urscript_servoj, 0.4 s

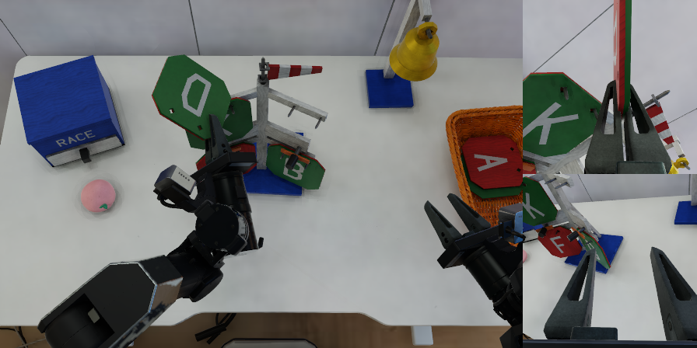R joints 6 68 -21 -33 20 16, 280 -248 283, 88 42 -21, 34 -88 -33, 45. L joints -48 118 -54 -78 60 -41, 400 94 321, 97 21 12, 3 -61 79, 6. Camera 39 25 1035, 36 0 -93, -1 -100 0
servoj([0.1029, 1.1814, -0.3606, -0.5740, 0.3504, 0.2803]) # right
rq_move(136) # right
servoj([-0.8448, 2.0548, -0.9474, -1.3611, 1.0521, -0.7158]) # left
rq_move(239) # left

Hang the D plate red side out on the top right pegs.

servoj([0.3717, 1.4632, -0.3920, -0.9716, 0.2191, 0.9053]) # right
rq_move(135) # right
servoj([-1.0746, 2.1519, -1.1775, -1.2533, 1.2310, -1.0969]) # left
rq_move(255) # left
